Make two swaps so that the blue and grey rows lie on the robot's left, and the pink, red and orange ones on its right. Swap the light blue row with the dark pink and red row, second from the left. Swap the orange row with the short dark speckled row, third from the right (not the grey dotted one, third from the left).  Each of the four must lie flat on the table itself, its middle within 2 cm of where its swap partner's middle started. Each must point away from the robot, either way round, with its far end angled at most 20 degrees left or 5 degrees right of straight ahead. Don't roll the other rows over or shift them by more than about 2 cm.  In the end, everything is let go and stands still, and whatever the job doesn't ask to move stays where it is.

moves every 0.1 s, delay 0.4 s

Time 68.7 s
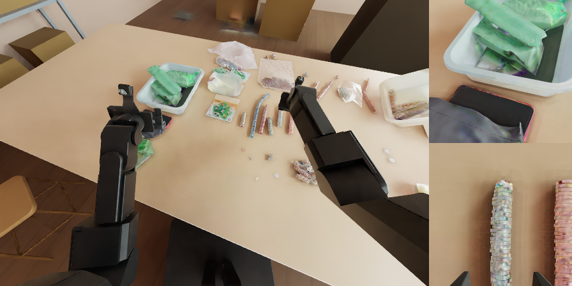C560 R583627372515587547595501469036e591589273 L439594338491541591599512504099e430608225

R482505502
R484505501
R493509502
R499510503
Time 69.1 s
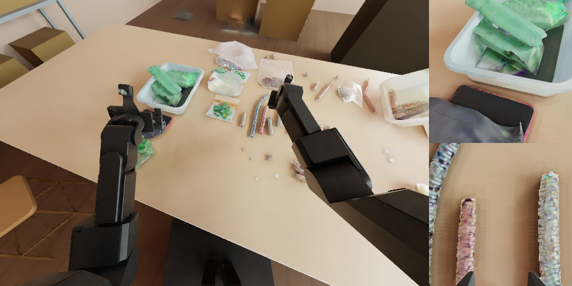C560 R572627373515587547595501468031e584590276 L439594338491541591599512504099e430608225

R497511502
R496510502
R497508501
R499508501
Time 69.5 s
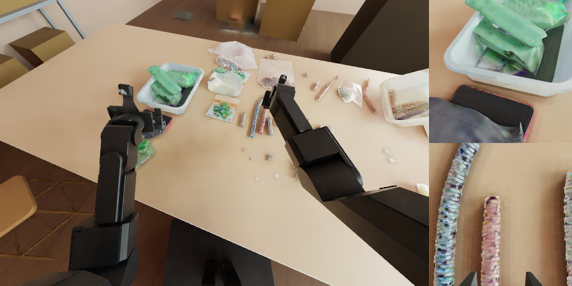C560 R567628374515587548595502468030e580590278 L439594338491541591599512504099e430608225

R498508502
R496509502
R496507501
R498505499
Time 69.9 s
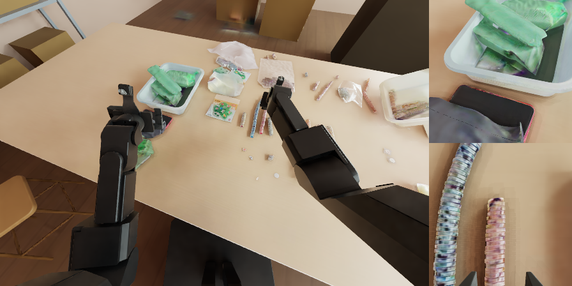C560 R566631375516587548595501467030e578590279 L439594338491541591599512504099e430608225

R500503499
R500503499
R500503499
R500503498
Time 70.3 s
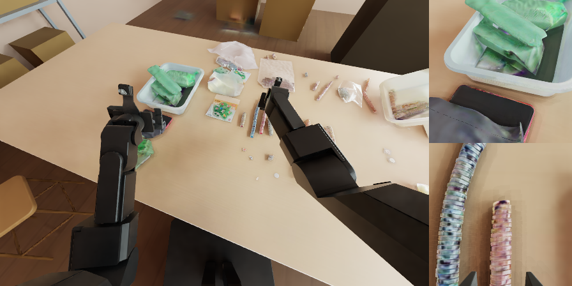C560 R565633376516587547595500467030e577589280 L439594338491541591599512504099e430608225

R500502499
R500502499
R500502499
hold
hold
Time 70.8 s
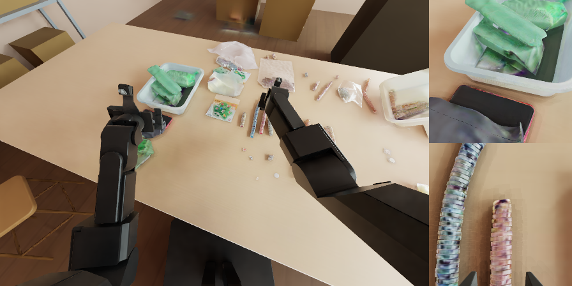C560 R565633376516587547595501467030e577589280 L439594338491541591599512504099e430608225

R500507503
R500515507
R500515505
R500511502
R501508502
R500506502
R499503502
R499501502
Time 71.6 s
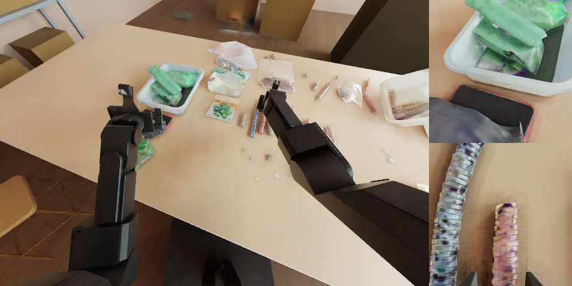C560 R565638378515587547595501468029e575588282 L439594338491541591599512504099e430608225

R500501502
R499500502
R499499501500501500480
R499499501500500500480
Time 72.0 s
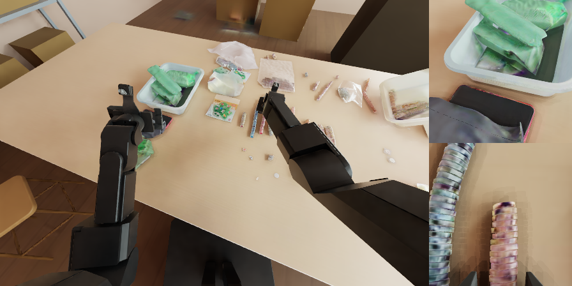C560 R565641378516587547595500467029e575588282 L439594338491541591599512504099e430608225

R503496498500500500490
R509492495500500500493
R510483496501500499494
R513477498502501498494
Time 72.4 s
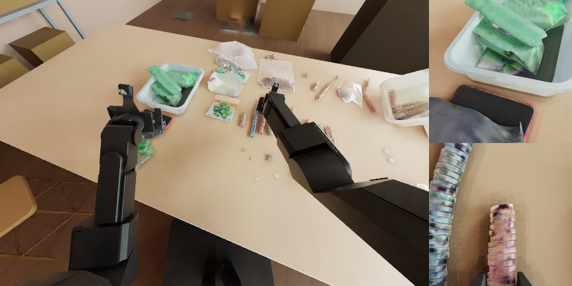C560 R565641378516587547594500467018e575588282 L439594338491541591599512504099e430608225

R514469503502501497490
R511464507502500497490
R522475499502500497490
R536484491503500497490
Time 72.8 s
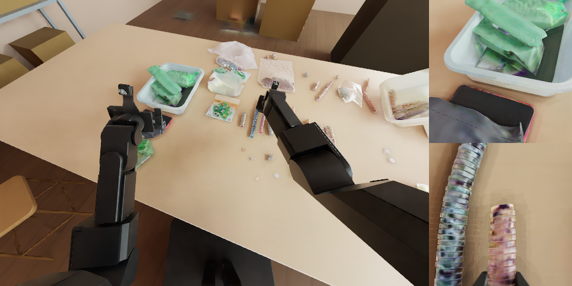C560 R564637378513588546595503468016e575588282 L439594338491541591599512504099e430608225

R538494488502501497490
R538502483
R535499484
R541494486
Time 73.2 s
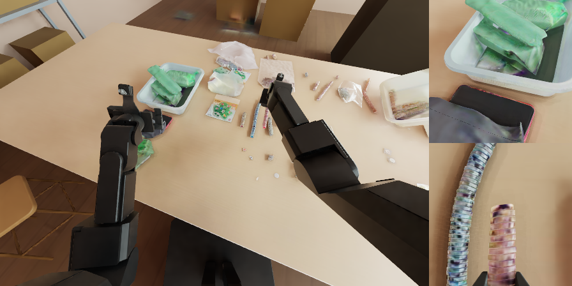C560 R566628378513588546595503468016e579588281 L439594338491541591599512504099e430608225

R545494486
R544496484
R540497484
R542498484
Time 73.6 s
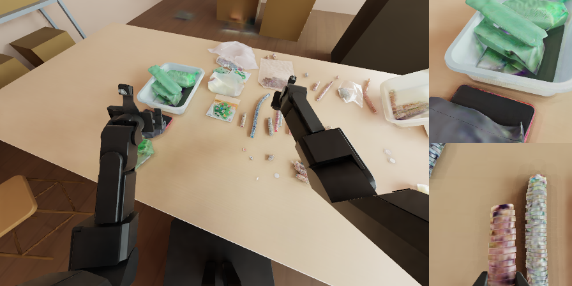C560 R578628372514587546595502468016e588589275 L439594338491541591599512504099e430608225

R542498485
R542498485
R540501485
R534504487
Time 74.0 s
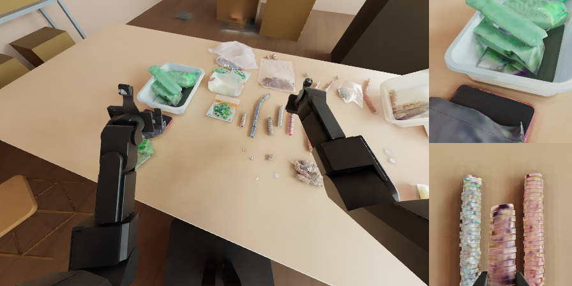C560 R592628367514587547595502468016e596589269 L439594338491541591599512504099e430608225

R529505488
R521503491
R511504498
R503504503
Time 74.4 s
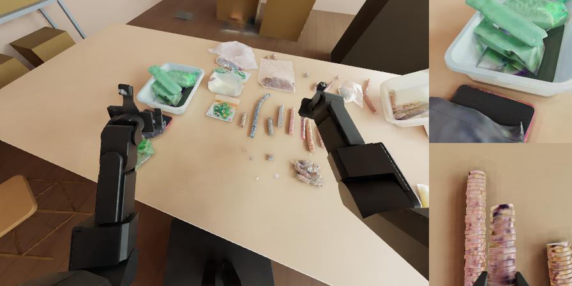C560 R604629363514587547595502468016e603588263 L439594338491541591599512504099e430608225

R499506504
R495502507e492502506
R493502507
R496502504
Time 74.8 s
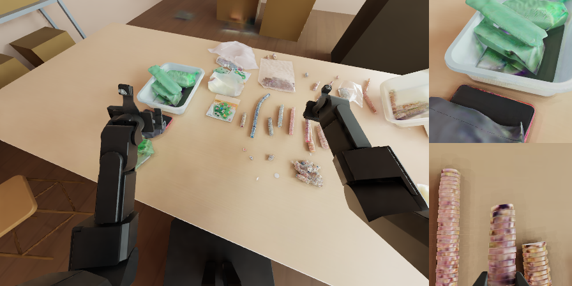C560 R608631361515587547594502467016e605588261 L439594338491541591599512504099e430608225

R501501504
R501501505
R499503505
R499502503
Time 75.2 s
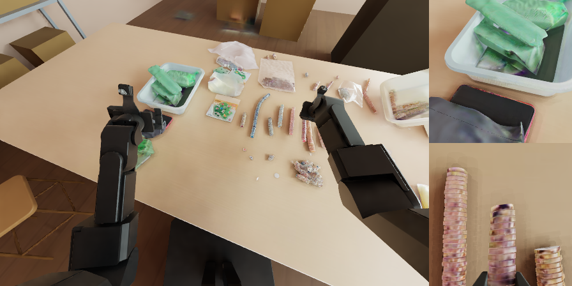C560 R606633363514587546595502467016e603588263 L439594338491541591599512504099e430608225

hold
R502498501
R502497502
R501498501
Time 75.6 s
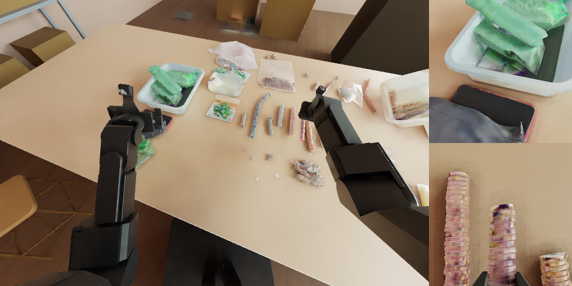C560 R606634364514587547594502467016e602588264 L439594338491541591599512504099e430608225

hold
hold
hold
R498510496
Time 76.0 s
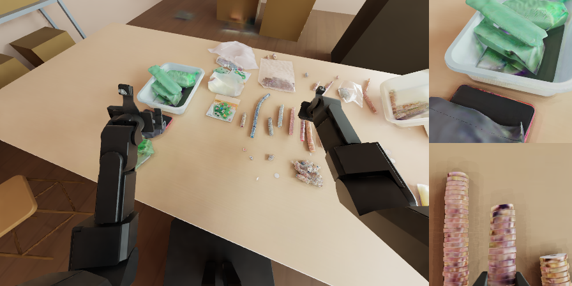C560 R606634364515587547594501467016e602588264 L439594338491541591599512504099e430608225

R497520493
R496520496
R496517498497499501490
R498509501
R500506502
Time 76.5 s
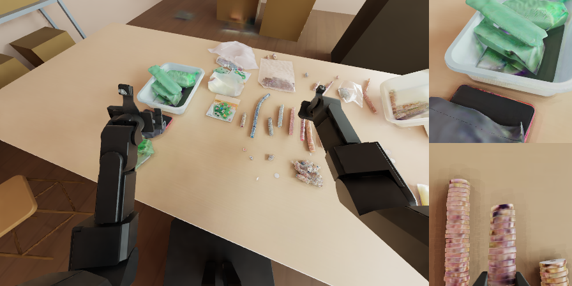C560 R606634365516586549594501467016e601588265 L439594338491541591599512504099e430608225

R499505502
R497506501
R497505501500500501514
R497503501500500501514
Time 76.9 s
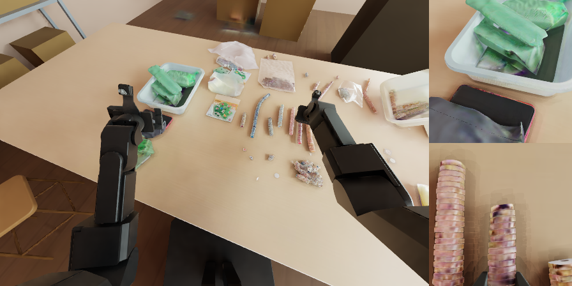C560 R606639364516587547595500468016e600589265 L439594338491541591599512504099e430608225

R502495498500500501511
R506489495
R508481495
R511477494
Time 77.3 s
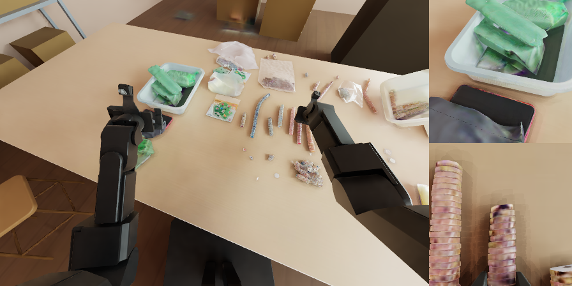C560 R606641365516587547595500468022e600589265 L439594338491541591599512504099e430608225

R511472498
R508468502
R494478511
R482487519
